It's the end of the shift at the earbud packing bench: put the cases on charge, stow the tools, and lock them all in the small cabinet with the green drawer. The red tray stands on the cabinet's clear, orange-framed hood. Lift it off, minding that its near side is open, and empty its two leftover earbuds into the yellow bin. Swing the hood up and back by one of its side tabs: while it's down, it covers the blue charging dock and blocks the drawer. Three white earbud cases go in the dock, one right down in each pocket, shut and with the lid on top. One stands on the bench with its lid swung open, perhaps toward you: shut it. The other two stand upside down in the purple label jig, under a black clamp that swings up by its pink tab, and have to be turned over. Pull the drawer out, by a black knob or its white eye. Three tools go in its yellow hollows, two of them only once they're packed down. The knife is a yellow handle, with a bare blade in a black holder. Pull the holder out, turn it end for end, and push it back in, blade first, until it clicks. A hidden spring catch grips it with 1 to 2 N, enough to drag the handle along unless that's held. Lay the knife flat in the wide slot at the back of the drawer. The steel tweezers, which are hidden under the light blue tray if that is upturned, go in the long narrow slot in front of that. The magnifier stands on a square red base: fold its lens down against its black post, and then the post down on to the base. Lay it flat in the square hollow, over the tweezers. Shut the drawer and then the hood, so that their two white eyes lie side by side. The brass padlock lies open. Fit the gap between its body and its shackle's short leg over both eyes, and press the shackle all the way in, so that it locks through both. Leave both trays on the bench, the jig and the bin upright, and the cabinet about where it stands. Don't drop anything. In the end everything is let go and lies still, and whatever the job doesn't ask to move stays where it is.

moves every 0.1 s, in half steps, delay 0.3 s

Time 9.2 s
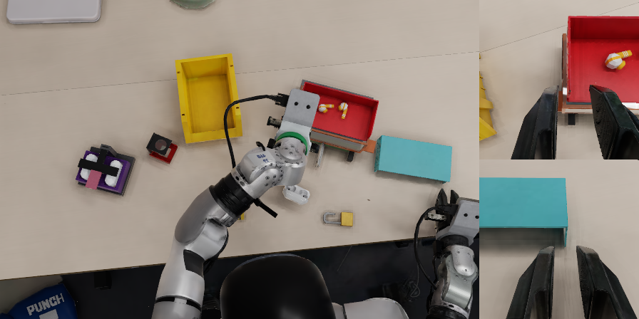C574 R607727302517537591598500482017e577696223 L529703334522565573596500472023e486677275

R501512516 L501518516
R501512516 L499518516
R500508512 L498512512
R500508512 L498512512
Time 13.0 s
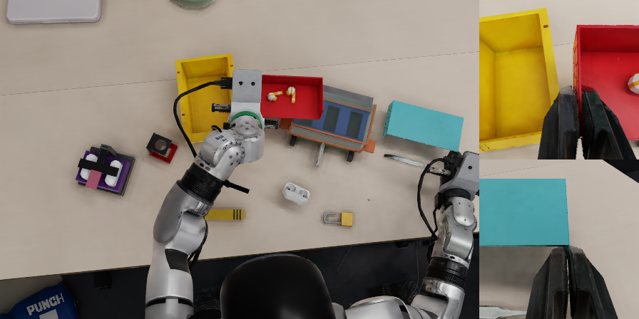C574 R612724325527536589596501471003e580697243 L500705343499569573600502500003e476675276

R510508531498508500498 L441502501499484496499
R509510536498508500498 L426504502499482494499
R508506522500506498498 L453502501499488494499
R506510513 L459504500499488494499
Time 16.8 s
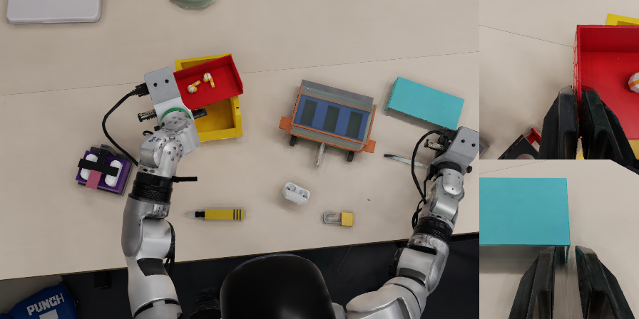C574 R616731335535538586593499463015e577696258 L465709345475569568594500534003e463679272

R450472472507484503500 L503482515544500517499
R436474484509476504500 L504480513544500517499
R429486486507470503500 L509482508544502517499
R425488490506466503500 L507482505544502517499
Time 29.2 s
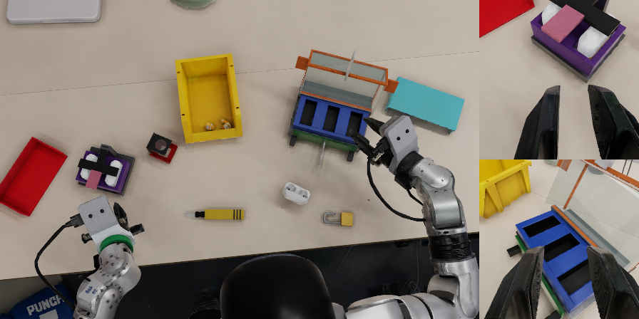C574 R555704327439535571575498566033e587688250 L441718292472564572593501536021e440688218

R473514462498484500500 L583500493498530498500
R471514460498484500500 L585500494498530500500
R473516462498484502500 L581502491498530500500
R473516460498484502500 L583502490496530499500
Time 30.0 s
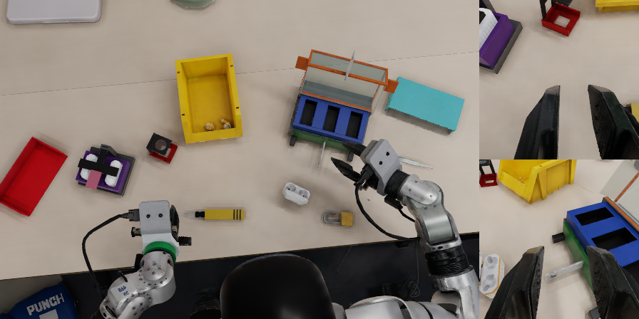C574 R546708315427537557561499579033e588688244 L469715292499563578600502501021e441691225

R481522460498486502500 L584506486494532499500
R481522460498488502500 L584506486494532499500
R483522460498488500500 L589506482494534499500
R485522462498488500500 L585506484494532499500
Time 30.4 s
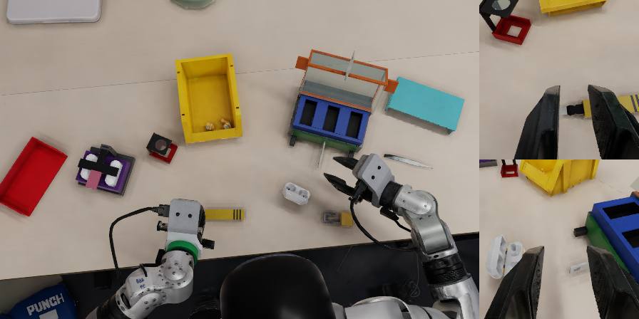C574 R543711309422538550554499584033e588688241 L483714292513563577598501483021e444694232

R486522465498490500500 L582508485492532500500
R488520467498492502500 L584508486492532500500
R490518469498492502500 L582506485494532501500
R491516474498494502500 L578508484494530501500
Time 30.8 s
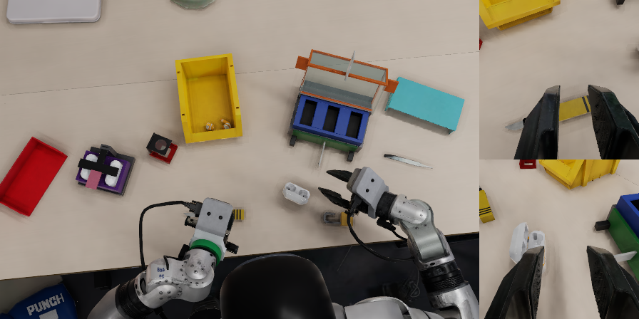C574 R540714303419539545548498588033e587689238 L497713291527562573594502465021e449697242

R492514478 L570508485494528499500
R496514481496498501500 L561506487494524499500
R495510483 L551504487494520499500
R496508487498498502500 L539502489496516499500
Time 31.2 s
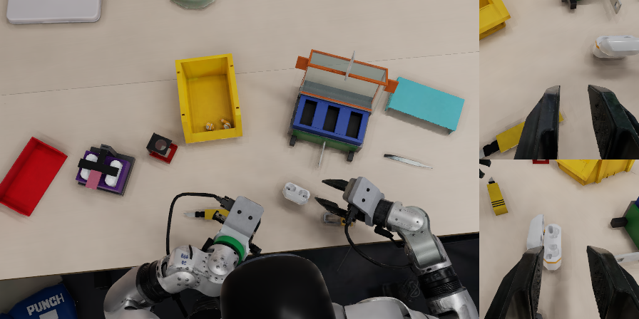C574 R539717299418539542544498590033e587689236 L510713291539563567586502449021e455699250

R498506489 L533502488494514499500
R498504491 L531502490496512499500
R499506494 L531502490496512497500
R499506494 L526502491496512497500
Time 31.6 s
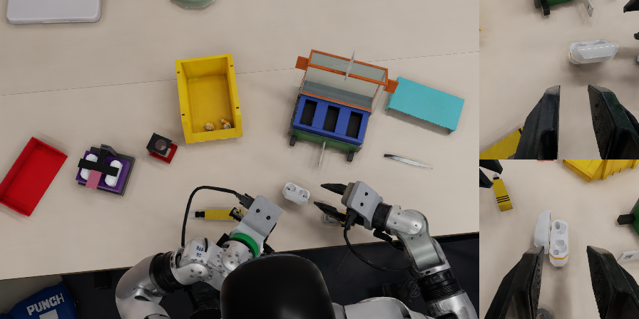C574 R538717298417539540543498590033e587689235 L516713290543564564582502442021e459699254

R499506494 L526498493498510498500
R499504494 L525496495498510498500
L525498495498508498500
L517500495498506500500
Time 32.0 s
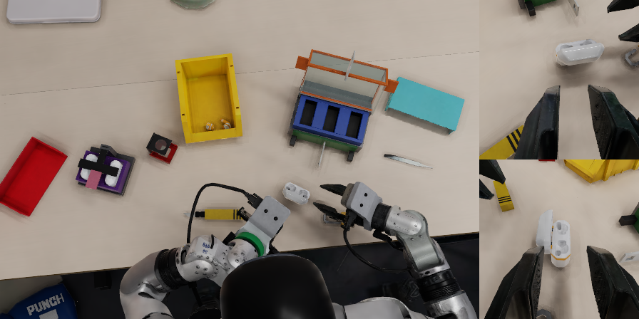C574 R538718297417539540543498590033e587689235 L520714289547565560578501438021e460698255

L513500494
L507498495
L509498494
L509498494
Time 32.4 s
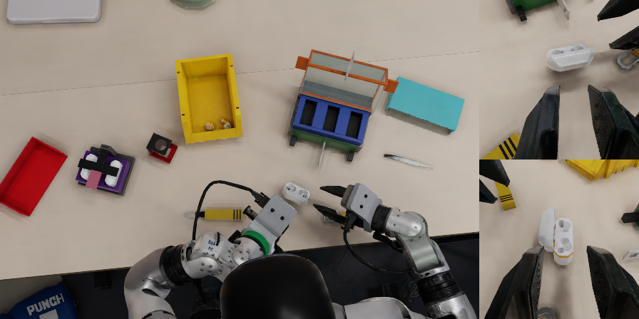C574 R538718297417539540543499590033e587689234 L522714289548565559577501436021e462698257

L509498494
L505498495
L503500496
L502500498
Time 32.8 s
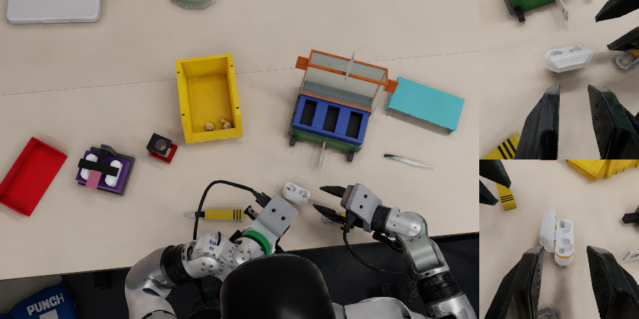C574 R538718297417539540543499590033e587689234 L523714289549565558576501435021e462698257

R502516500
R502530502
R502542502
R500542502
R495538503500500498500
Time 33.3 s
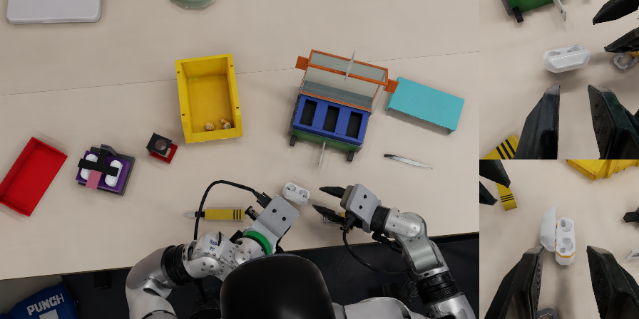C574 R538720297417539540544500590033e586690234 L523714289549565558576501435021e462698257

R491534506
R491522504
R489514506
R486508508
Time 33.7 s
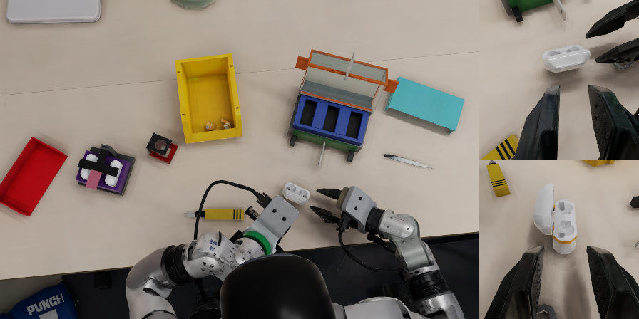C574 R537727297417539540544500590033e583694235 L523714289549565558576500435021e462698257

R484506509
R491506506
R491506506
R488504508
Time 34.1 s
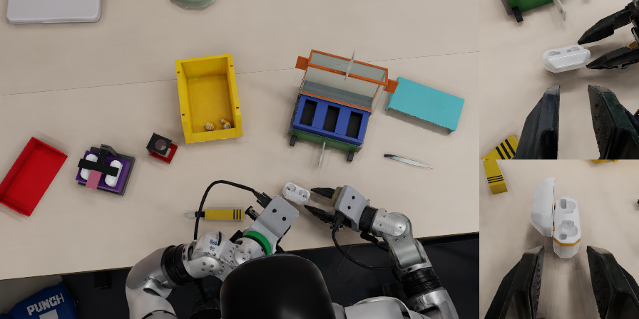C574 R535728298417539540543499590033e582695237 L523714289549565558576500435021e462698257

R486504508
R489504506
R493502505
R497500504
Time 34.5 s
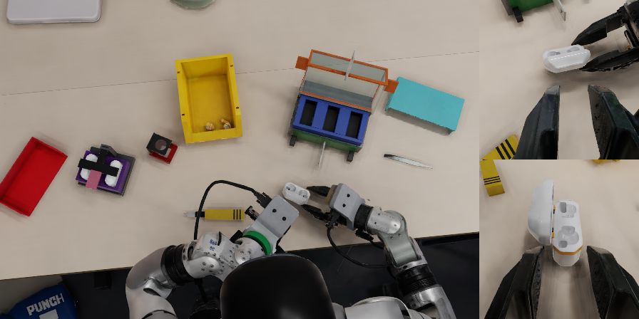C574 R533729299417539540543499590033e581696238 L523714289549565558576500435021e462698257

hold
hold
R500500502500500500466 L500500500500500500479
R500500500500500500466 L500500500500500500479
